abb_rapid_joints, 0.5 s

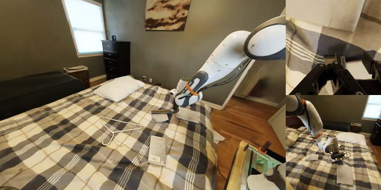R joints -1 36 -14 -124 1 169 -55, 568 -177 92, 13 -17 -98, -65 73 -21, 44. Camera 262 488 641, 65 -56 -52, -63 -77 6
MoveAbsJ [-1.1,36.3,-13.6,-124.0,1.4,169.4,-55.1], vmax, fine, tool0;
g_MoveTo 43.8;

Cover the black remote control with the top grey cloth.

MoveAbsJ [8.3,32.8,-24.7,-137.4,1.4,182.3,-48.1], vmax, fine, tool0;
g_MoveTo 44.1;
